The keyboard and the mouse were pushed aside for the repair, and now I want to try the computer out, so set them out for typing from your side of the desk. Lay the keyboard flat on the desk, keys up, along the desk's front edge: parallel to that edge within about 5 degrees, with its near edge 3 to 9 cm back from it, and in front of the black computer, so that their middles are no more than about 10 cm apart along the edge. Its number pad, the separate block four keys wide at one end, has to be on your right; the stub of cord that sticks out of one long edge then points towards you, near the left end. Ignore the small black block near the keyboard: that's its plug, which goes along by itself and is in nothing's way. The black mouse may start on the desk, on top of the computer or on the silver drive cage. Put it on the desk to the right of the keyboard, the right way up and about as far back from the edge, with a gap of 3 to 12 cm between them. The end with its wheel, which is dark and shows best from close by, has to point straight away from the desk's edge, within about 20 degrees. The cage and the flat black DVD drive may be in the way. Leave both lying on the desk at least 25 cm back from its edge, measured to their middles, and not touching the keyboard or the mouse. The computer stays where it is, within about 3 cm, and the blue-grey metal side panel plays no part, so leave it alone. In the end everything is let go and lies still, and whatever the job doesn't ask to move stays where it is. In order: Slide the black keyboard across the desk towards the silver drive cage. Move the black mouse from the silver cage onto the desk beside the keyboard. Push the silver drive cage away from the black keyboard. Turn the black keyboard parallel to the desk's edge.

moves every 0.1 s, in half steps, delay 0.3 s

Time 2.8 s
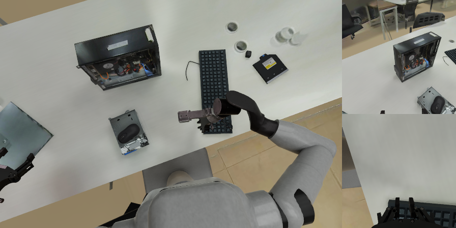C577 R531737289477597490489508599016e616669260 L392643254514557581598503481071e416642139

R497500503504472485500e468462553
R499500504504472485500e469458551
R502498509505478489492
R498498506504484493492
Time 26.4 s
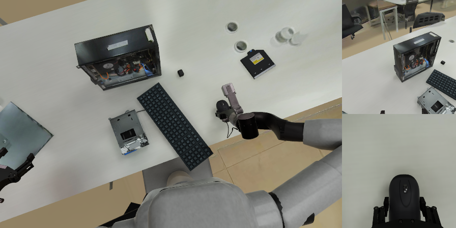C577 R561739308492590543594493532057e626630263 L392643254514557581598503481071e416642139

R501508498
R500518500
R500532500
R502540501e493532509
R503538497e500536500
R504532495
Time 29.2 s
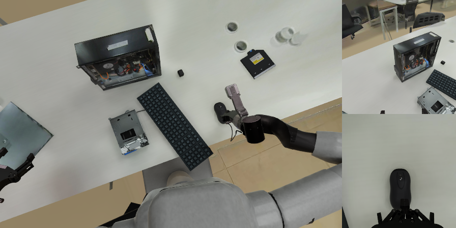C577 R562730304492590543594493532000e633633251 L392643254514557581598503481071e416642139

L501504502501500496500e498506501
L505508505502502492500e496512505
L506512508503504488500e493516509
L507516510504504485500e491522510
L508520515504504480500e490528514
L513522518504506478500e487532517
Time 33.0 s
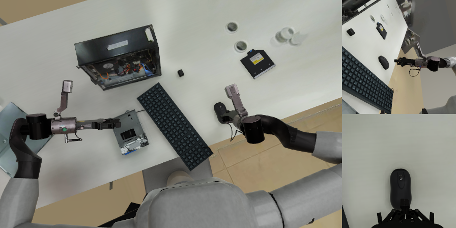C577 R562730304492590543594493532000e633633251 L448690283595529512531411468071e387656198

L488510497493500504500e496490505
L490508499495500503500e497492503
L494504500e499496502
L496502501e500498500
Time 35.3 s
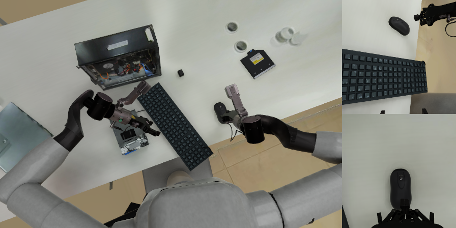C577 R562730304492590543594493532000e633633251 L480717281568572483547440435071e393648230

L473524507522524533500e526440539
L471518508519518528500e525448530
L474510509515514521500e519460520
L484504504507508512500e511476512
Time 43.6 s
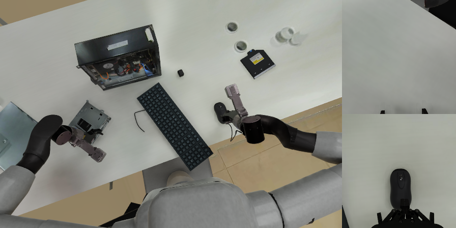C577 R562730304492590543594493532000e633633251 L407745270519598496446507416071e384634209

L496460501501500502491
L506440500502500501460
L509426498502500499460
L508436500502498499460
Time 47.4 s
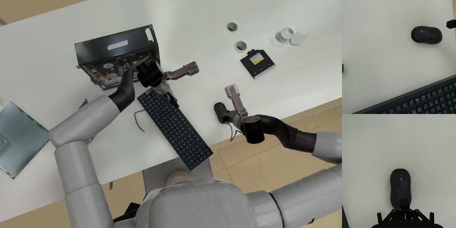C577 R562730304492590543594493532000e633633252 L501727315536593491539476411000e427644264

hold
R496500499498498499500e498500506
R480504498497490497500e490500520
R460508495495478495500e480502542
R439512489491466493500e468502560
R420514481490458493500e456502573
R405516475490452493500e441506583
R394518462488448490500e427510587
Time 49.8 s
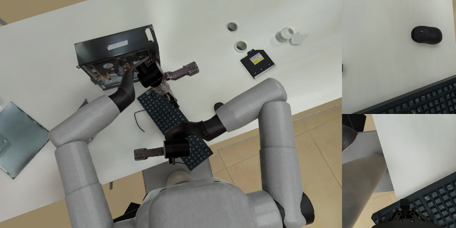C577 R496734256490599495489503599000e568643294 L501727315536593490539476411000e427644264

R500506500 L502506509
R502512501 L506512516
R502516501e487480502 L509516519
R502518499e482470503 L509518519
R502518507 L509518521
R501518502 L509518521
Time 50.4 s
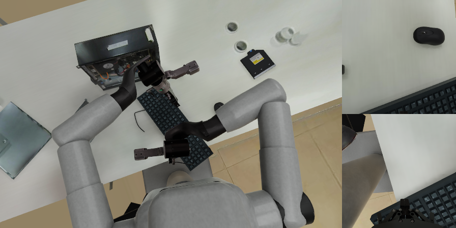C577 R496736256490599495489504599000e568643294 L502728317536593490539476411000e430645265

R501514498 L508516517
R501516498e485482502 L506518514
R502518501e483480501 L506522514
R502518507 L506526514
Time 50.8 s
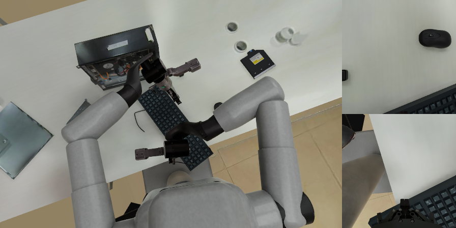C577 R496739256490599496489503599000e565640295 L504732321536593490539476411000e435646267

R501520502 L505526512
R501518498 L504522509
R504516499 L501524504
R504518501e496498501 L499528502
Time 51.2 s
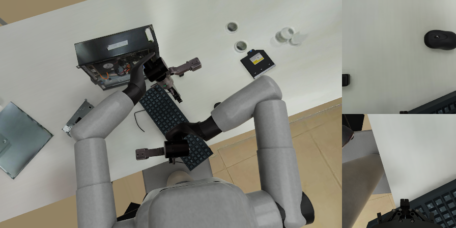C577 R496742256490599496489503599000e563639295 L505736324536593491539476411000e440649268

R504520501e496498501 L498530499
R505518504 L499530498
R511514505 L490524491
R516510509 L481516486
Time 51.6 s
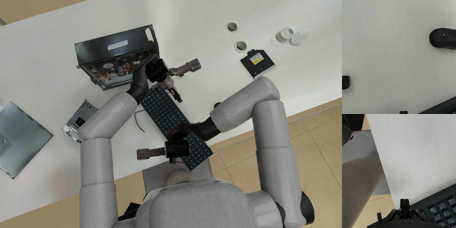C577 R497746256490599495489504599000e563640294 L506742325536593491539476411000e443651268

R514506508 L484508489
R510502503498498501500 L484504489
R507500498 L481500486501498498500
R509500498500498500500 L477498487
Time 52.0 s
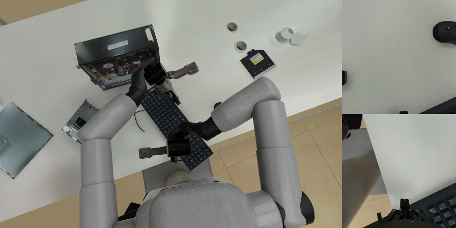C577 R499748258490599496489503599000e563641294 L503746323536593491540476411000e442653267

R506498493500496500500 L477498485
R504498493499494502500 L473500484498498499500
R505500491499494502500 L471500485498496499500
R505500491498496499500 L469502485
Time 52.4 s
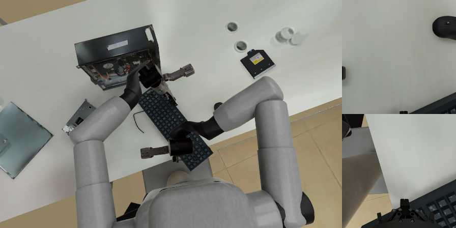C577 R500748257490599494487504599000e565640295 L500746321537593492540476412000e436653265

R507500491498494499500 L470502483500496500500
R506500493500494500500 L470502483
R508500494500494500500 L470502481498496499500
R508500494500494500500 L470504481
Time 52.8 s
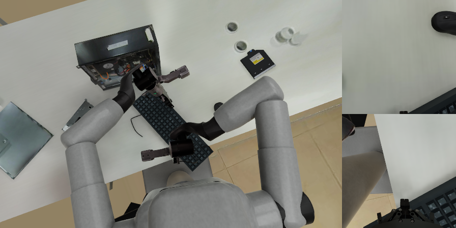C577 R500748256489599493484505599000e565640295 L495746319538592492542475412000e430653263

R508500494498494499500 L471504479496496501500
R510500495498494499500 L471504477
R512500495500494500500 L469504477495496503500
R512500495500494500500 L471506477495496503500
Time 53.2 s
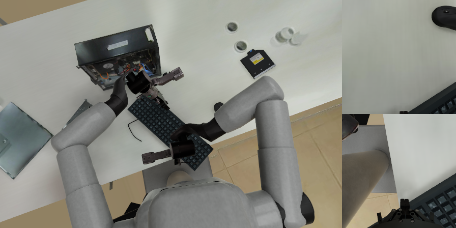C577 R501748254489599492479506598000e565640295 L490745316539592493544475414000e424653260

R513500498498494499500 L473504478
R513500499498494499500 L472506475495498503500
R515500500501494498500 L470506475495496505500
R516502502501494498500 L470506473495496505500
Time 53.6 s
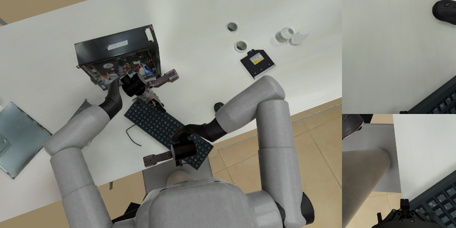C577 R502748252489599490475507597000e565639295 L485745313539592492546474415000e419652258

R517502505500492500500 L471504471493498504500
R517502507500494500500 L474504474493498504500
R518500509501494498500 L477504473493498504500
R520500512501492498500 L477502473493498502500
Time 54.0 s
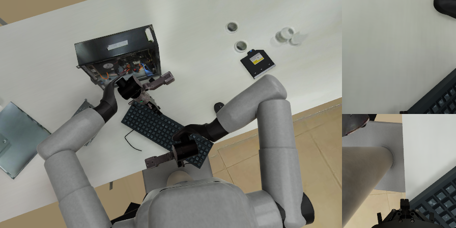C577 R504748251489599488470508595000e566638295 L480745309537592491549472417000e415652256

R519500514501492498500e521498500 L477502473495498503500
R520502516501494498500e523500498 L477502473495498503500
R520502518501494498500 L480500469494498500500
R521502521501494498500 L480500469494498500500
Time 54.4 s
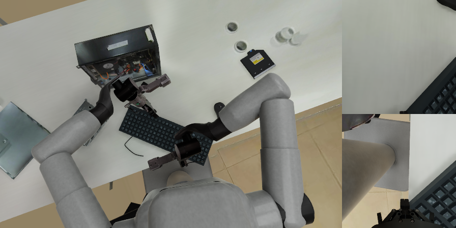C577 R507747251490598486464510593000e567635295 L476746305536593488551470419000e412651253

R521502527501492498500 L480500469494498498500
R522500531502492499500 L482500470e481484486
R521500535503494497500e525496499 L483502472e482482489
R518502538505494497500e528500498 L483502472496500501500
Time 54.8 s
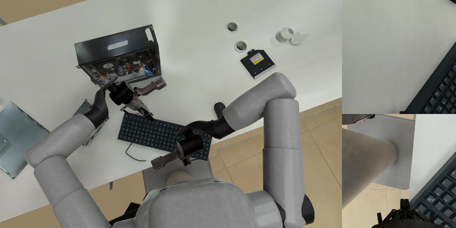C577 R510747252492598483459512590000e570634295 L472746301536592487552468421000e409650251

R514502539502494499500 L485500473
R500500500500500500500 L500500500500500500500
R500500500500500500500 L500500500
R493500488497494503500 L501500496
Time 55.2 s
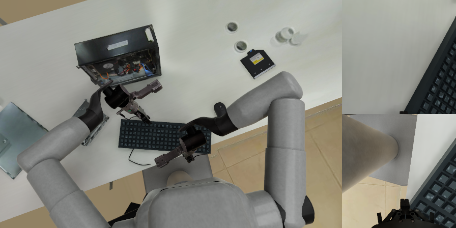C577 R514747255494598481454514588000e573633295 L468746297537592486553467422000e406648248

R497500495 L499498496
R499500496
hold
hold
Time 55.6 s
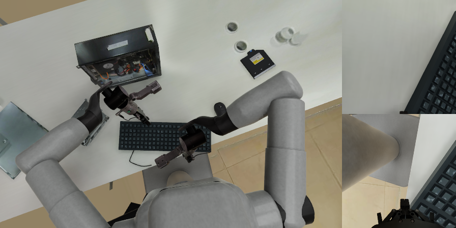C577 R513747255494598481453514587000e573632295 L468746296536592486553467422000e405648248

R499500498500500500540 L502498501498500499540
R501500498500502500540 L502498501498500499540
R502502501501502498533 L504500499498500499534
R498504514506502500514 L513502491495502496515
R496504522510502501482e517520499 L518500488495504496483
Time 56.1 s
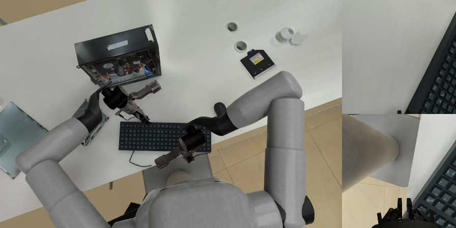C577 R514747253494598480453515587018e572632295 L467746298536592487554468422018e405648248

R497506524510502501481e520520497 L520500489495504496480
R500504521506504502476 L513500491497502497475
R504502516502502501485 L501502496498500499485
R506500523500498500486 L495502490498498499487
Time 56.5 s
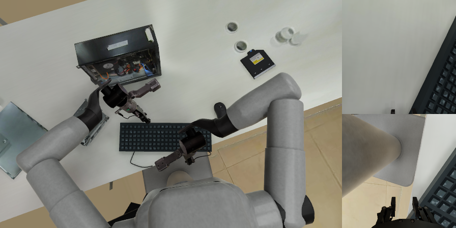C577 R514747252495598481453515587032e573634295 L467746299536592487554468422032e406648248

R508500529501496498494 L490500483500498500495
R507500525 L493500488e491488495
R506502529504496499500e513498498 L495498488e493486496
R508502538504494499500e515496498 L492498483
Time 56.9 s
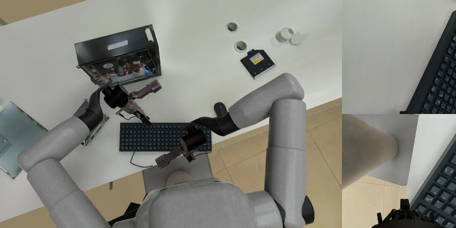C577 R515747256494598482453513587000e575634294 L468746296537592485553466423000e405648248

R507502535 L494500484
R505502541504498499500 L492500483496498499500
R507502548504496499500 L491500481
R506502545506496500500e513496498 L494502484
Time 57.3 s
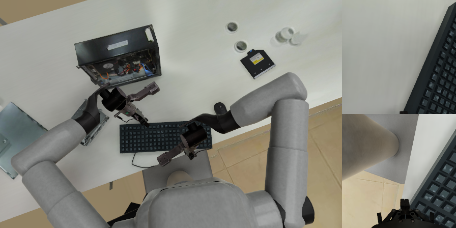C577 R516747258496598481450515585000e576633294 L467745295537592486554467422000e403646247

R503502547508496500500e515502498 L496502484
R501502548506498500500 L495502482
R500502544506498502500 L495502482498500499500
R500500500500500500500 L500500500
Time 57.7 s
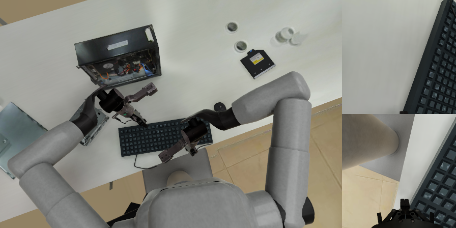C577 R517747262497598480447516583000e577631294 L465745293538592486555466423000e402646245

R500500500500500500500 L500500500
hold
R502500509
R501500502
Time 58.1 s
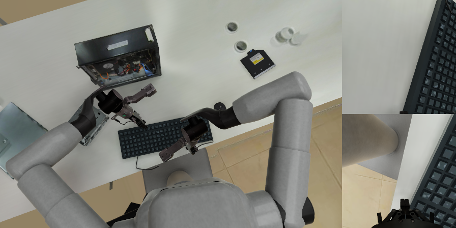C577 R517747262497598479446516583000e578631294 L464745292538591486555465424000e401646244

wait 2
R501502502500500500540 L500500500502500501540
R501502502502500501540 L500502500502500501540
R500502506504502501535 L505502497498502499536
R496504522508504500518e516516496 L516504488495502496518
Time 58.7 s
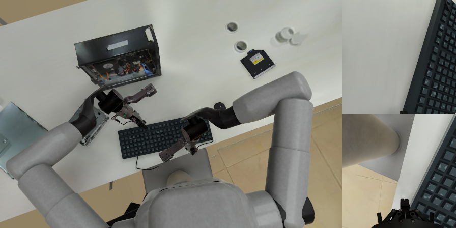C577 R517747262497598478445516582004e578631294 L464745292538592486555466424004e401646244

R493506531512504501486e520518497 L521504485493504494486
R493506533512504503483 L523504484493504494482
R497504532512504503475 L518504488497504497474
R501502525508504500484 L508506494498502499484
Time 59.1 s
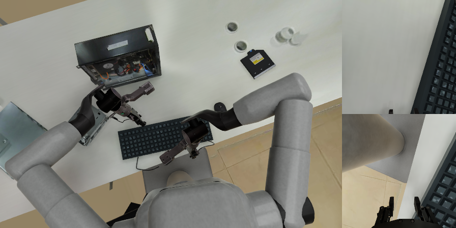C577 R519747259498597476446519582035e579633294 L461745295536593489556469423037e401645244

R501502525504500499485 L502504492498500499485
R499500527502498501493 L500500494500498500493
R499498531502496501500e506496500 L496500491
R501498540e506498500 L497498489
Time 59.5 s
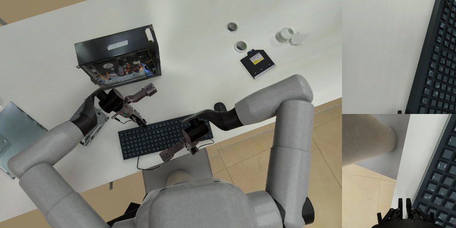C577 R518747264497598482447513584004e581634294 L464746293537592485554466423004e402646245

R498498535504498501500 L498496491
R498496530 L502496492
R497482524504500499514 L503482497501500498514
R498468514504500501508 L502468499501500498508
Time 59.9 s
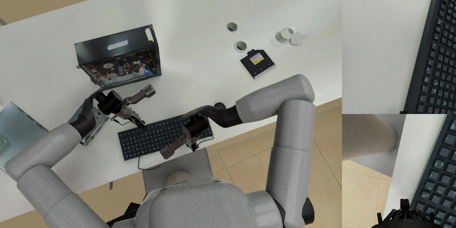C577 R518747267497598481445515582000e581633293 L463746291537592487555467424000e400645243

R499448504504500501540e524476495 L504444509501500498540e494462500
R501434498502500501537e527468491 L504428516501502498537e495454503
R500442492499500502540 L495440519502502501540
R501456496501500502534 L496456515502500501534
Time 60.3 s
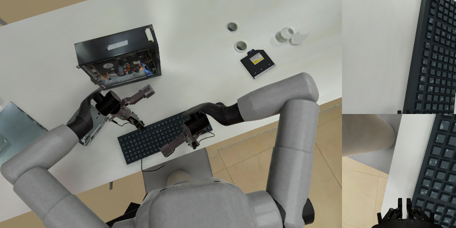C577 R519744269498598482444514582008e582631293 L462743290537592486556466424008e399644242

R501478498502500501522 L497478512502500501522
R500492500500500500510 L500490508502500499509
L500496506
L500498506
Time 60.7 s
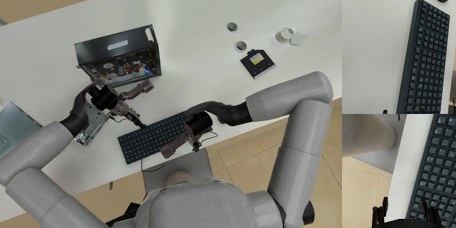C577 R519733268497599483444512582064e586625292 L462731292538591485555465424065e398637242

L500498506
L500498506
L500498506
L500498506
L500498506
L501498504
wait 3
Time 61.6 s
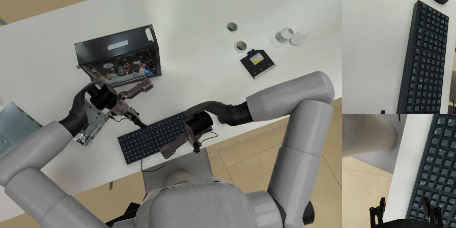C577 R519732268497598483444513582070e587625292 L462731292538591485554465424070e398637242

hold
hold
hold
hold
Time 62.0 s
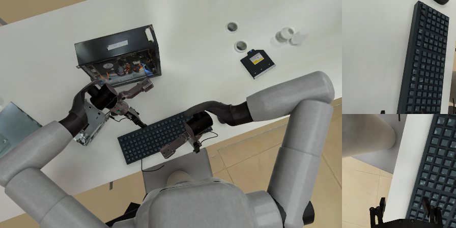C577 R519732268497598483444513582070e587624292 L462731293538591486555465424070e398637242

hold
hold
hold
hold
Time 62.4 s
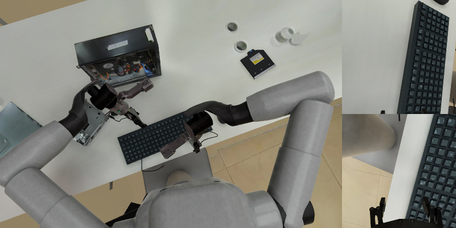C577 R519732268497598483444513582070e587624292 L462731293538591486555465424070e398637242

hold
hold
hold
hold
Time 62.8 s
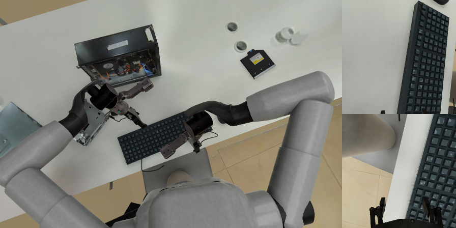C577 R519732268497598483444513582070e587624292 L462731293538591486555465424070e398637242

done
